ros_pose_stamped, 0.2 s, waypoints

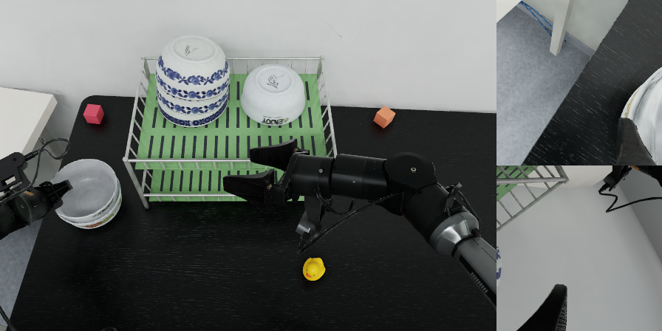R 295 -17 343, 24 94 -25, -78 34 53, 99. L 361 390 103, 54 16 -82, 49 -86 16, 31. Camera -12 -17 859, 52 0 -85, 1 -100 1
right_pose: {position: {x: 0.2955, y: -0.0167, z: 0.3428}, orientation: {x: -0.287, y: 0.736, z: 0.497, w: 0.359}}
right_gripper: {position: 0.0993}
left_pose: {position: {x: 0.3612, y: 0.3896, z: 0.1033}, orientation: {x: 0.917, y: 0.267, z: 0.296, w: 0.001}}
left_gripper: {position: 0.0307}

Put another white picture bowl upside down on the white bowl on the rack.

right_pose: {position: {x: 0.2955, y: -0.0167, z: 0.3429}, orientation: {x: -0.286, y: 0.736, z: 0.498, w: 0.359}}
right_gripper: {position: 0.0999}
left_pose: {position: {x: 0.3624, y: 0.3857, z: 0.0841}, orientation: {x: 0.917, y: 0.273, z: 0.292, w: 0.005}}
left_gripper: {position: 0.0297}
